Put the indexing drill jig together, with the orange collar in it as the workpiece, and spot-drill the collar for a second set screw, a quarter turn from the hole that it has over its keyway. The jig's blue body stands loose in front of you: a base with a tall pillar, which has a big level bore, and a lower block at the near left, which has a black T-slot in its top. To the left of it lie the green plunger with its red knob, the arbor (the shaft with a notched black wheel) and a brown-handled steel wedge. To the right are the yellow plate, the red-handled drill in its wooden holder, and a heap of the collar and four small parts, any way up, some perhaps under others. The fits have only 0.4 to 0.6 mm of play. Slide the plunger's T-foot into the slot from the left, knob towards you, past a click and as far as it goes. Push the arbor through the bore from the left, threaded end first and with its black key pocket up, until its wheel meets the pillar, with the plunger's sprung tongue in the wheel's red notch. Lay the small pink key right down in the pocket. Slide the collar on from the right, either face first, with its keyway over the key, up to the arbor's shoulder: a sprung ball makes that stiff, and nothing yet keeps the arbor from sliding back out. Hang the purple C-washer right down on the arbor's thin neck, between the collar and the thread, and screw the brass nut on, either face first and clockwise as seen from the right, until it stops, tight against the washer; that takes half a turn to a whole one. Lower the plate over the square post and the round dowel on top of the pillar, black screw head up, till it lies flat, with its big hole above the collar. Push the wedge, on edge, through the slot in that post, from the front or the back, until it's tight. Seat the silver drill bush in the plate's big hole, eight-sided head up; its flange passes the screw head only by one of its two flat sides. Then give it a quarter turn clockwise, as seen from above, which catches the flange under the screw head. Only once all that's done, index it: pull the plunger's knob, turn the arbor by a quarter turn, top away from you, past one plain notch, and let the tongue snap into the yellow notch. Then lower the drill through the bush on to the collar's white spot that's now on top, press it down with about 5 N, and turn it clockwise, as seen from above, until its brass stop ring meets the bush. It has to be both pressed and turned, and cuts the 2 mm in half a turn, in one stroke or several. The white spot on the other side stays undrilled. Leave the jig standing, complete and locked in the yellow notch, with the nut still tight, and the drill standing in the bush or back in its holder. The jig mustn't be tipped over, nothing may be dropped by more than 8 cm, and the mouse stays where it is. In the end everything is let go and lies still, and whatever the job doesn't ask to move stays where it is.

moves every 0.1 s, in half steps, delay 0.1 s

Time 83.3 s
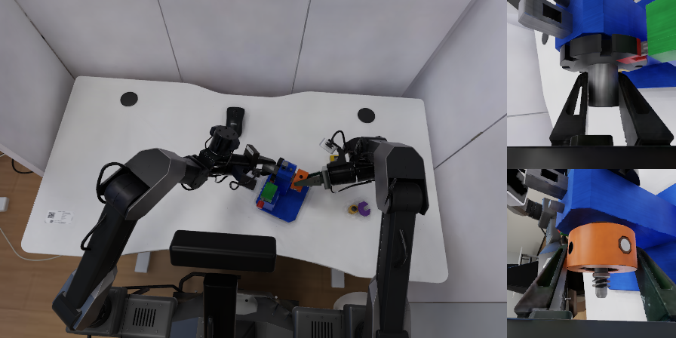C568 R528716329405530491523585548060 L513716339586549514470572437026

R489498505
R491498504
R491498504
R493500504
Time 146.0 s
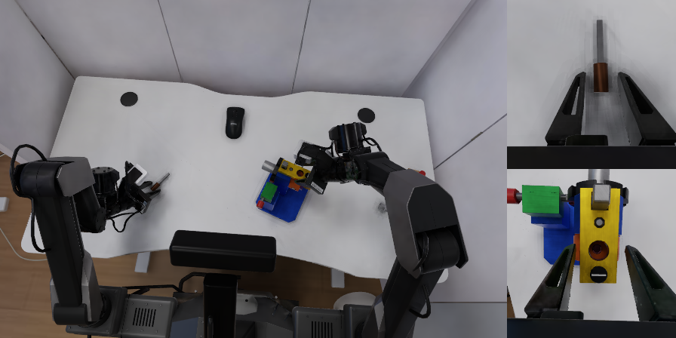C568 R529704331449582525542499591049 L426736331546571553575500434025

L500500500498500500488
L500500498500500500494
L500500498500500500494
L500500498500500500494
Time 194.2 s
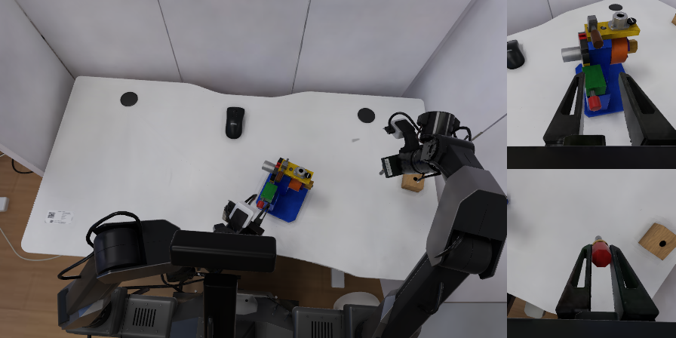C568 R585700335491595531596500527017 L504696309556528578581500442033

R440476499502474500490
R440476499502474502490
R433474494502468502490
R442476496502474502490
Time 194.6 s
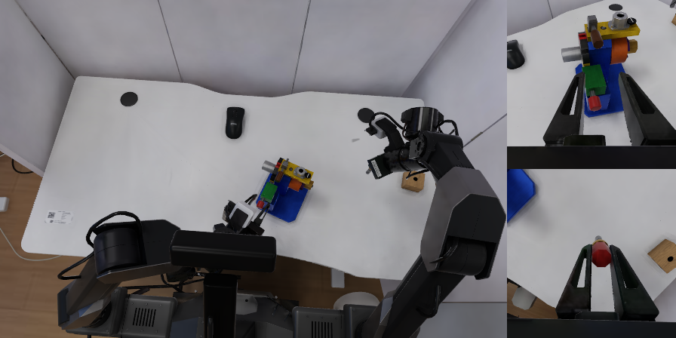C568 R574696334485595529589500545017 L504696309556528578581500442033

R440476497502474500490
R434476496500468500490
R442480496500474500490
R442480498502476502490
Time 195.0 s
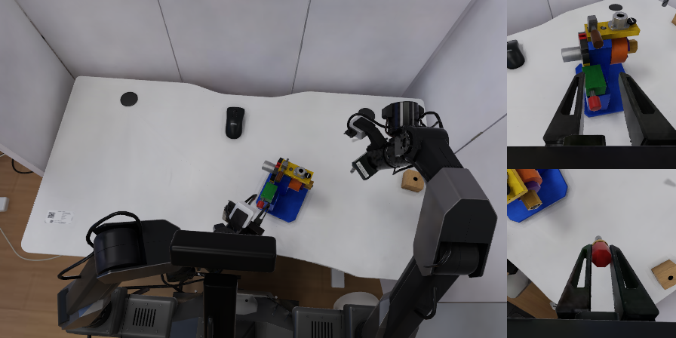C568 R562691333480594526579500562017 L504696309556528578581500442033

R436480496500470500490
R442480496500474500490
R440478499500474502490
R434478496500468502490
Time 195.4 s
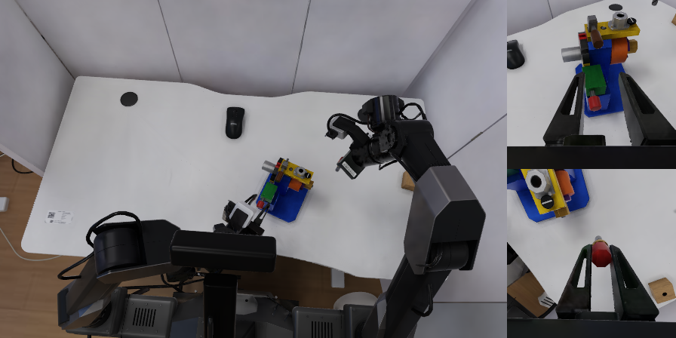C568 R551688332476595522566500575017 L504696309556528578581500442033

R442480496502474502490
R446482496502476500490
R450482497500476500490
R451484499500478502490
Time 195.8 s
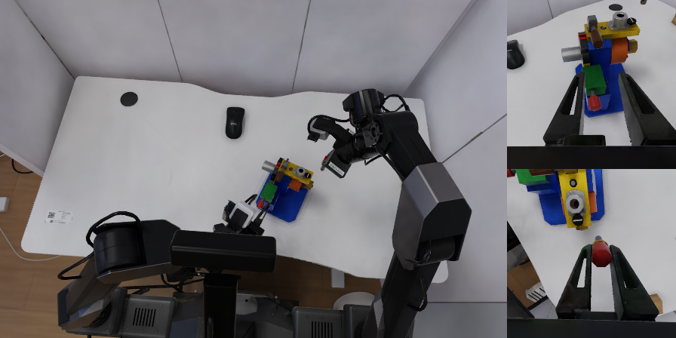C568 R540684331472594517552500586017 L504696309556528578581500442033

R461488498500484500490
R467490497500486500490
R473492498502488500490
R477496499500490500490
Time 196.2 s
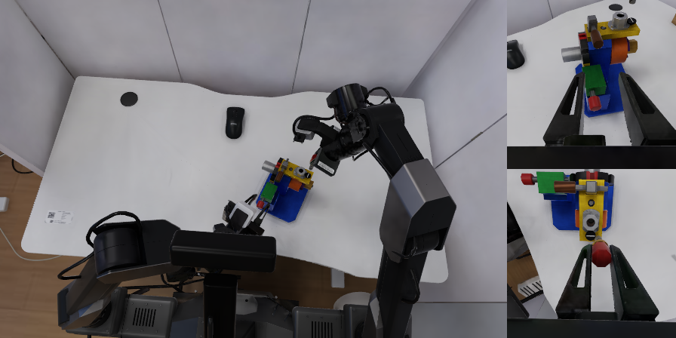C568 R533682331470594514542500591017 L504696309556528578581500442033

R481496498500490502490
R482498500500492502490
R483496498500494500490
R485500499
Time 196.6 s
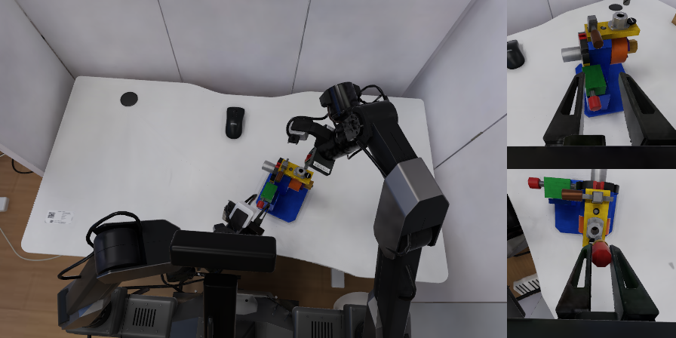C568 R530682330469594512537500593017 L504696309556528578581500442033

R490506500502496502490
R494506499
R497502497
R498496498
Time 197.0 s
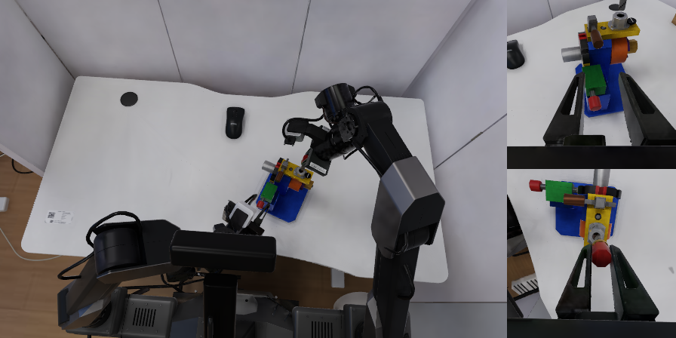C568 R529683331469594511535500594017 L504696309556528578581500442033

R498496498
R498496498
R498496498
R498496498
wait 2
